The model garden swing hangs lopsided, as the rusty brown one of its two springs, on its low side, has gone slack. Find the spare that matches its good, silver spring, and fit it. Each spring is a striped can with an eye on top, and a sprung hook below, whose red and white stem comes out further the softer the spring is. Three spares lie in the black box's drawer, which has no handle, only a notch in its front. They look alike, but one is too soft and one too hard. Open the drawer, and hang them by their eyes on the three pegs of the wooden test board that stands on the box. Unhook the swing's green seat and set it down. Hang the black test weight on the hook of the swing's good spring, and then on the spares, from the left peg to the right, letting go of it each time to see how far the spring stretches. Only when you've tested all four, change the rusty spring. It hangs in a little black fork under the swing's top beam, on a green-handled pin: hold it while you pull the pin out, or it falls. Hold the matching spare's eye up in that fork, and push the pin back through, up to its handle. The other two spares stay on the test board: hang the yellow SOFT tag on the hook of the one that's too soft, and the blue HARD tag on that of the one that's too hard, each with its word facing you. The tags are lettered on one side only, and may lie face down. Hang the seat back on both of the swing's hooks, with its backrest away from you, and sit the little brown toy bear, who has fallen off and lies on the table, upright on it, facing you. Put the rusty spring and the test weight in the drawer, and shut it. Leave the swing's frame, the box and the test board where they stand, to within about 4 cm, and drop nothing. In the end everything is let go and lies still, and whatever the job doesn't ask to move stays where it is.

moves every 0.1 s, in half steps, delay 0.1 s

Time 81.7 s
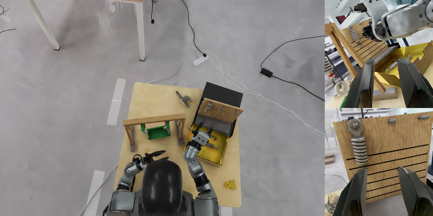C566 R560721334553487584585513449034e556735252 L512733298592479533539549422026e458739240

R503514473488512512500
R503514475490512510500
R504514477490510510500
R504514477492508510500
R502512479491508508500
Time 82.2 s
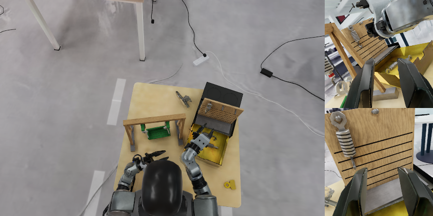C566 R561723329561498579578517440034e553737251 L512733298592479533539549422026e458739240

R501512482493506507500
R499510486493506505500
R501510486493504505500
R499510486493504505500
R499508486495504505500
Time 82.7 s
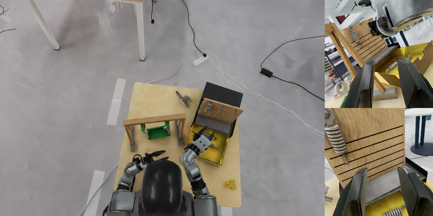C566 R562725326565504576574519435034e551737250 L512733298592479533539549422026e458739240

R500510488495504505500
R500510488495504505500
R500510488495504505500
R498510488495504505500
R498510488494502503500
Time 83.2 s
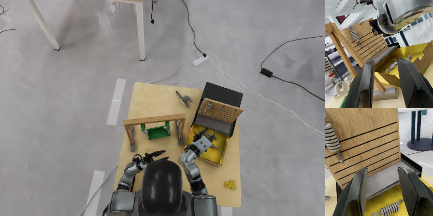C566 R562725325568508573571521432034e550737249 L512733298592479533539549422026e458739240

R498510488494502503500
R500510488494504503500
R498508488495504505500
R498508488493504505500
R498508488493502505500
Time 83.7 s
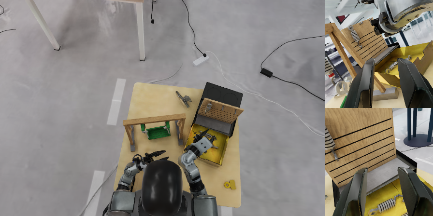C566 R563726323570512571568521430034e549737249 L512733298592479533539549422026e458739240

R498508490494502503500e482502491
R497506494e484502491
R499504496
R499502496
R497502496
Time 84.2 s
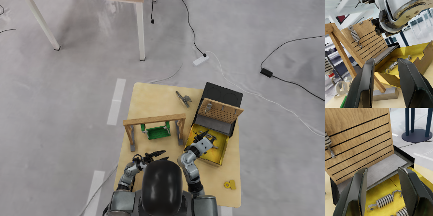C566 R563727322570516569566522428034e546738249 L512733298592479533539549422026e458739240

R497502496
R497504496
R497504496
R497502496
R497502496
R497502496
R497502496
R497502496
R497502496
R500502500e498500500
R511496506498508502500e495498517
R525488514495518507500e487494539
R536486520492526512500e479488561
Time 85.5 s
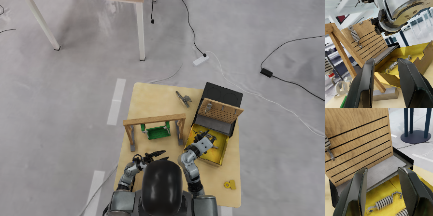C566 R564726322572515567564522426034e546737251 L512733298592479533539549422026e458739240

R539492521485528519500e475482570
R534494520482528524500e469474575
R522498520479524528500e465466574
R510504519477516531500e464460568
R495506517475508531500e464458560
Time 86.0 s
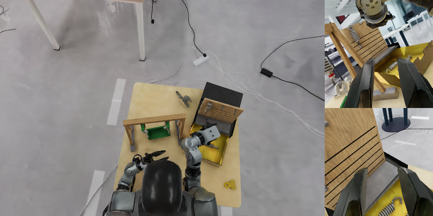C566 R571721328581532549543525413034e539732267 L512733298592479533539549422026e458739240

R485506515477502529500e468460549
R480506512482498524500e474466535
R483506509487496515500e484478521
R487504508493494507500e494490509
R489500508498494502500
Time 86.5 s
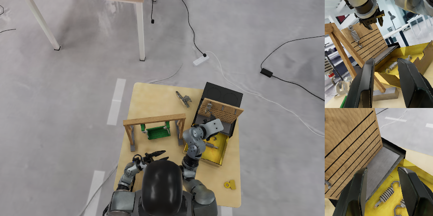C566 R570722329575552541535520409034e533725276 L512733298592479533539549422026e458739240

R489496508
R489496508
R489496508
R489496508
R489496508
R489496508
R489496508
R489496508
R491496508
R495496505
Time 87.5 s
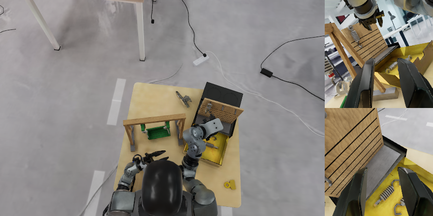C566 R569722330574553541537520409034e533725276 L512733298592479533539549422026e458739240

R496496503
R498496502
R498496502
R498496502
R498496502
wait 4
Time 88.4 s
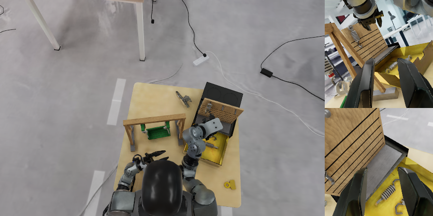C566 R568722330573553542537521410034e533724277 L512733298592479533539549422026e458739240

R502500500500502500500e500498502
R510502498499506504500e499496504
R522506496500514508500e500492508
R535512491500522512500e498488511
R546520487499528516500e498486513
R552526482500532520500e497482515
R551534478499534525500e495480517
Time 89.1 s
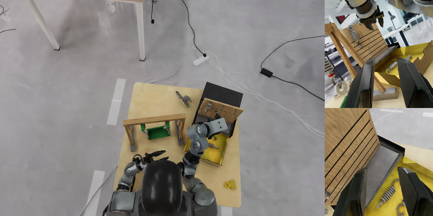C566 R574723330573559535525524406034e532722279 L512733298592479533539549422026e458739240

R548542475497538527500e493478518
R541552472493538530500e493474518
R533560469492536532500e493474518
R520566468490534534500e491472516
R509570470490530534500e491472516
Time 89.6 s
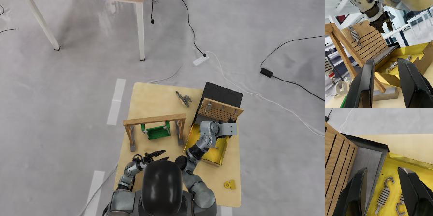C566 R582732325564575516494525403034e531716283 L512733298592479533539549422026e458739240

R494572471488526533500e490472514
R483572473486522533500e490472512
R471568477486518531500e490472510
R464562480487514529500e490474510
R460556483487510527500e489476508
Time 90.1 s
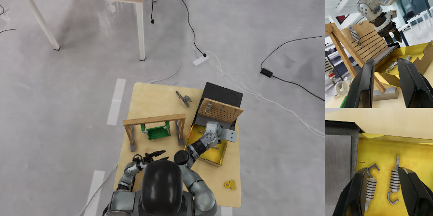C566 R579747321543590500472513405034e528709286 L512733298592479533539549422026e458739240

R455550488488506525500e491478506
R457540490490502520500e491480504
R464530493492502514500e493484503
R471522495494500509500e492488501
R481514497495498505500e496492501
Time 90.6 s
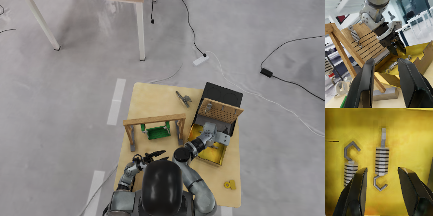C566 R569757318526596493467502406034e526705288 L512733298592479533539549422026e458739240

R494504499e498496500
hold
R503496504
R503496504
R503494504
R503494504
R503494504
R503494504
R503496504
R503496504
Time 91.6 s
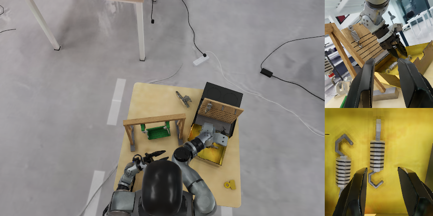C566 R567758318523597491467499406034e526704288 L512733298592479533539549422026e458739240

R503496506
R503496504
R503496504
R504496501
R503496504
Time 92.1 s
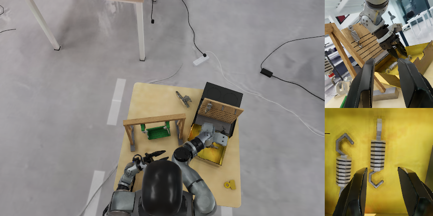C566 R567758318524597491468499405034e526704288 L512733298592479533539549422026e458739240

R505502503502502498500
R507508503
R511518504500504498500
R513526504500506498500
R511522504
R509522502
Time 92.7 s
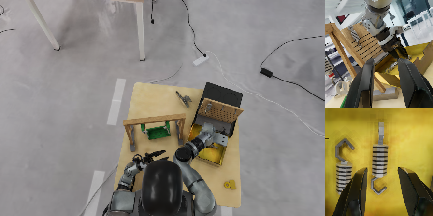C566 R569761318525596490466499406034e527705288 L512733298592479533539549422026e458739240

R511524502502504498500
R510524500
R506520501
R504514501
R504510501
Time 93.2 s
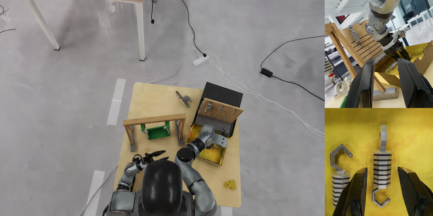C566 R570766318526596490464499407034e529708287 L512733298592479533539549422026e458739240

R504508501
R504506499
R504504499
R504504499
R504502499500502500466
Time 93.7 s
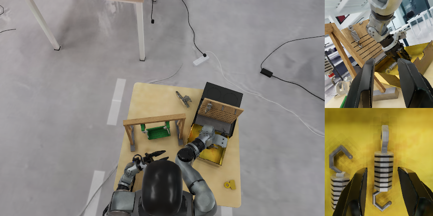C566 R570767318526596490464500407034e530708287 L512733298592479533539549422026e458739240

R502502500500502502466
R502502500500502502481
R502502500500502500481
R502502500500500500481
R502498500
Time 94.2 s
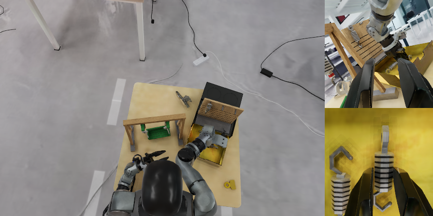C566 R571767318526596490464500407020e530708287 L512733298592479533539549422026e458739240

R502494500
R502484500
R502474500
R502468500
R502466500
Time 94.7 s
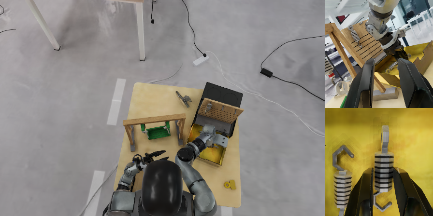C566 R570764318525596490464500407020e529707288 L512733298592479533539549422026e458739240

R504466501
R504466499
R504466499
R506464499
R504464499
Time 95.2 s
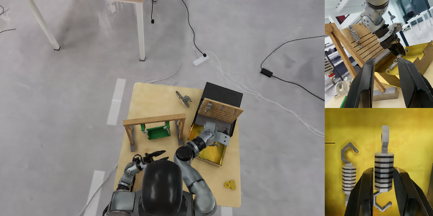C566 R570757318525596490464500407020e528704288 L512733298592479533539549422026e458739240

R506464499
R506464499
R506472501
R506484501e501482504
R506492501e501486504
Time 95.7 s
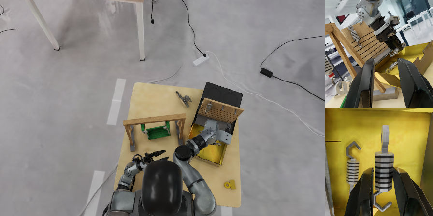C566 R570751318525596490465500406020e527700289 L512733298592479533539549422026e458739240

R504498499
R506500499
R504496501
R504496501
R504496501
R504496501
R504496501
R504498501
R504496501
R502498502
R502498502
L500500500495500497500
L500500500491502496500
L500500500480504492500
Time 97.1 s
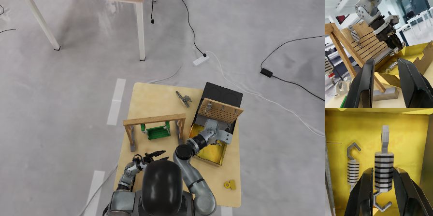C566 R570751318525596490464499407020e527699289 L512733298592479533539548421026e458739240

L500498500472508491500
L500498500463510487500
L502498500459512485500
L502498500458512483500
L502498500458512483500
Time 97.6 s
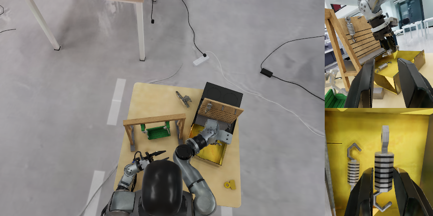C566 R571751318525596490464499407020e527699289 L512733298592479532537524410026e456738239

L500498500456512484500
L500498500456512484500
L502498498456512484500
L502498498458512481500
L502498498458512481500
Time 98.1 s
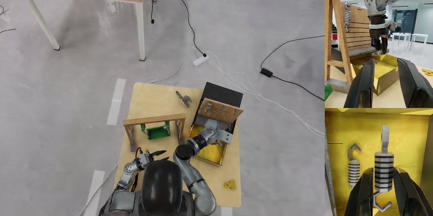C566 R571750318526596490464500407020e527699289 L513733298592478531530490405026e453737239

L502498500458514483500
L502496500456514484500
L502496500456514484500
L502496500458512483500
L500496500458512483500
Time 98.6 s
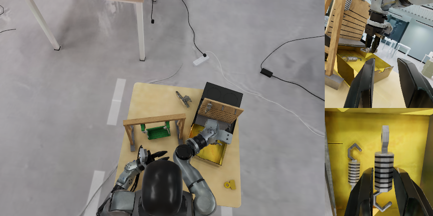C566 R571750318526596490464500407020e527699289 L514734298592476530517457412026e451736241

L498496500458512483500
L498496502458512483500
L498496502459512485500
L498496502459512485500
L498496500461512485500
